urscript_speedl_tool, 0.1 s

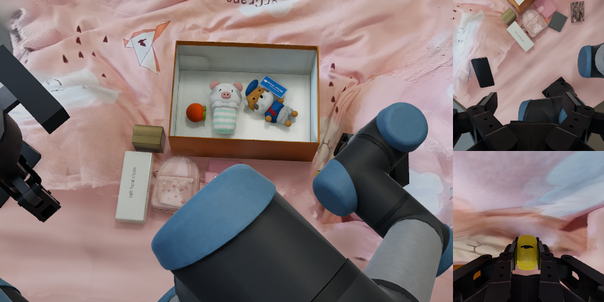R 215 1044 310, -18 98 1, -9 0 -100, 24. L -236 609 179, 0 100 0, 70 0 -71, 85. Camera 1071, 0 94 33, 100 0 0

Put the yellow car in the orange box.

speedl(in_tool([-0.051, -0.005, -0.265, -0.07, 0.03, -0.44]), a=5) # right
rq_move(255) # right
speedl(in_tool([0.000, 0.000, 0.000, 0.00, 0.00, 0.00]), a=5) # left
rq_move(0) # left
